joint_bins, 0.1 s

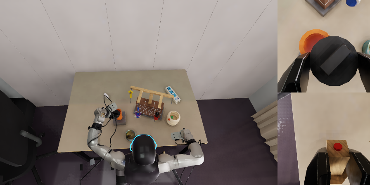R joints -59 -100 81 -6 4 3 50, 236 -320 53, 17 -11 -98, 98 15 16, 22. L joints -81 74 -51 17 -43 45 -68, 343 193 187, 35 -55 -76, -84 -54 0, 56. Camera -128 33 1189, 56 0 -83, 4 -100 3

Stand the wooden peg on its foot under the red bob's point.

129 129 127 132 142 122 127 0 129 130 129 126 127 128 128 46
